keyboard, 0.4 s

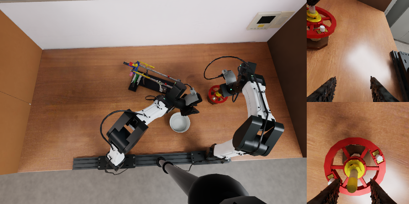R 385 812 332, -7 96 25, 97 1 25, 35. L 231 814 231, 87 48 -11, 7 -35 -93, 40. Camera 949, 0 95 31, 100 0 0

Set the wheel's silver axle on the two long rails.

R> r3 i1 x35 L> x1
